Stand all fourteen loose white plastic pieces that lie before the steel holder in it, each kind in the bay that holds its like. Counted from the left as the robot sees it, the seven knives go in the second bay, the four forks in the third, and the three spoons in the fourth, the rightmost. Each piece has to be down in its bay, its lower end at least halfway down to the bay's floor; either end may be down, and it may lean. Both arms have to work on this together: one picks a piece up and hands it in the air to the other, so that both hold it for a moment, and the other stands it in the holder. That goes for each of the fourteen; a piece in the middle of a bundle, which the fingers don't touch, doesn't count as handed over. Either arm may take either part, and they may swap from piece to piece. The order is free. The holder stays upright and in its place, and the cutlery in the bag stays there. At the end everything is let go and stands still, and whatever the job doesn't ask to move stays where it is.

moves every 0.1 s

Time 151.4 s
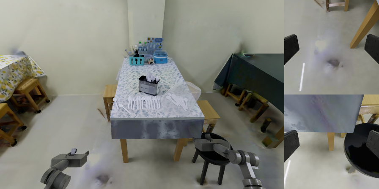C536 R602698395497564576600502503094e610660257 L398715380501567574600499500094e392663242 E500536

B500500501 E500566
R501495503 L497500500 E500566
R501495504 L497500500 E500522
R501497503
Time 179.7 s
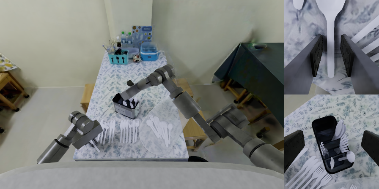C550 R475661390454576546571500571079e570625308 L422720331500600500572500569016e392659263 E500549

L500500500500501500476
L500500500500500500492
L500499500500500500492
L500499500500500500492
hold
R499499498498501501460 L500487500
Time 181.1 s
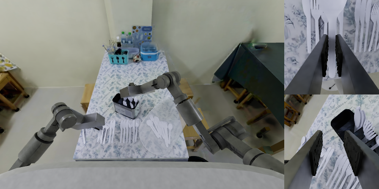C550 R472659381440571537578542547028e569634299 L437693347529593522596471495009e376654272 E500549

R495498485488510514500 L522473525516534490492
R495497486488510514500 L521473525516533491492
R495497486488509514500 L521473525516532491492
R496497488490508512500e505511488 L521473525515531491492
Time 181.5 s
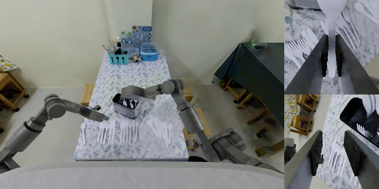C550 R470658375431564534572564526028e569640292 L447682357555581521573466441009e364646280 E500549

R497497489491507510500e506509490 L521473524513529492492
R498498493494505507500 L516479519510521494492
R499498497497503504500 L511484514507514496492
R491506501 L505492506503507498492
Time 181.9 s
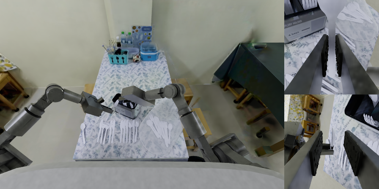C550 R469658372428560534568572516028e570642289 L453675364566574514550471419009e361638290 E500549

R483513507e497494507 L501497502
R481514509e497492510
R481513509
R490507505500500500471
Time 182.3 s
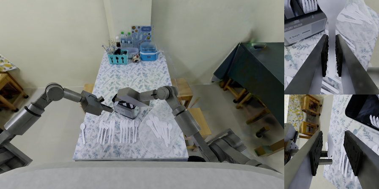C550 R462664376428560534567573515018e568640291 L453674365567573514550471418009e361638290 E500549

R497501500500500500471
R499499500500500500492
R500499500500500500495
R500499500500500500495
R500500500500500500495
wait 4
R500499500500500500507 L500499500500500500516
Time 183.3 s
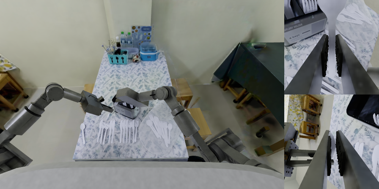C550 R461665376428560534567573515006e567640291 L454674365567573514550471418014e361637290 E500549

L500499500500500500516
R503491503504498498500 L492490498500500500505
R506482505508497495500 L483482496
R509466508515494490500e513486524 L469494492495490505500
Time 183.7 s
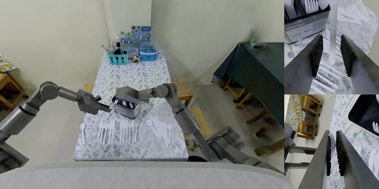C550 R462659377430561537570567525007e568638294 L448670364565574515553470421024e357637289 E500549

R513456510520491485500e516480531 L459508488489480509500
R515455511522490484500 L458521486487476511500
R515457509523490484500 L461528486487473512500
R518468508522491485500 L462530486486472513500
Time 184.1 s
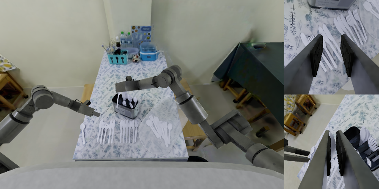C550 R468640381438562547577536554007e575630305 L430679359544587521584469455024e354639283 E500549

R521479508521491485500 L463529486485472513500
R524491510520491486500 L463528486486472513500
R526500511519492487500e519508496 L463529486486472513500
R521503509513495491500e511512491 L463529486486473513500
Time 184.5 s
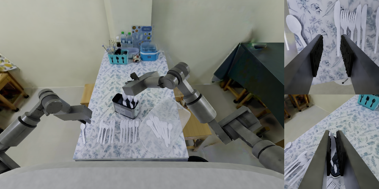C550 R479638385444559558572502569007e583630308 L413692353517598514598482502024e359642282 E500549

R514504504508497495500 L464528486486473512500
R508510502504498497500 L468534488488477510500
R503517502 L471540490491482508500
R501528502e498517482 L482535494495490504500
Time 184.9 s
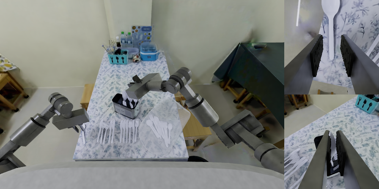C550 R481641386444558560570495571007e586633306 L401706348501600500595499533024e364645282 E500549

R502540501e498522476 L492528498498498501500
R502552500 L498518499
R502557501 L502511500
R503556501 L503507500
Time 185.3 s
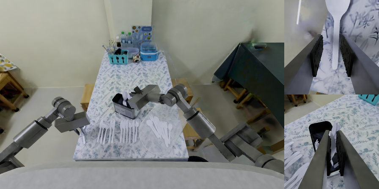C550 R482665387444557560571495571007e587642295 L399715347500600499594500535024e365646280 E500549

R502553501 L503504500
R501535501 L502503500
R501520500 L502503500
R500509499500500500514 L502502500
